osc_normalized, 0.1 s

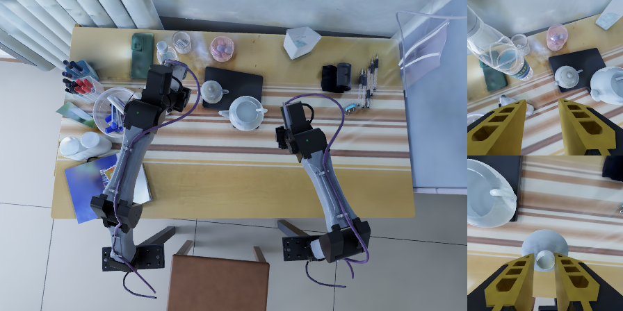R 377 -224 138, 24 0 -97, 4 -100 0, 23. L 529 108 185, 51 -23 -83, -40 -92 0, 40. Camera 225 -36 1173, 9 -1 -100, -5 -100 1

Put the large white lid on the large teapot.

[0.091, 0.126, 0.027, 0.005, -0.006, 0.112, 1.00, 0.000, 0.000, 0.000, 0.000, 0.000, 0.000, 0.13]
